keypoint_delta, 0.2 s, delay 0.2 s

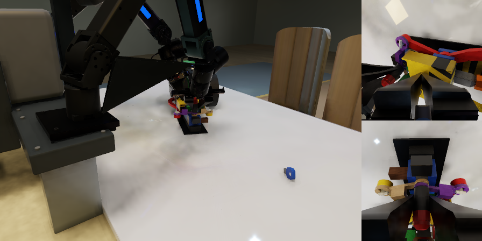R 48 294 850, -10 83 55, -99 -1 -16, 20. L 4 282 921, 33 84 -43, -6 47 88, 0. Camera 383, 0 37 93, 100 0 0

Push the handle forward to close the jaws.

R498502495495504490518506494 L498506499495505508495506507
